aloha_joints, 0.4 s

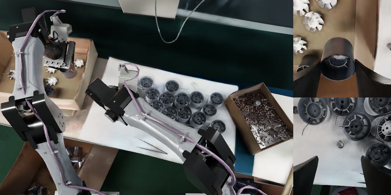R joints 52 120 101 -54 28 56, 320 99 101, 54 -7 -84, -14 -99 0, 74. L joints 16 133 132 -71 13 23, 478 341 127, 34 -13 -93, -17 -98 7, 53. Camera 49 25 814, 41 1 -91, 2 -100 0
[0.275, 2.328, 2.301, -1.238, 0.221, 0.404, 0.61, 0.913, 2.086, 1.767, -0.938, 0.497, 0.975, 0.85]

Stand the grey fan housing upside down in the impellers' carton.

[0.268, 2.387, 2.350, -1.277, 0.125, 0.427, 0.42, 0.925, 2.103, 1.776, -0.944, 0.548, 1.020, 0.85]
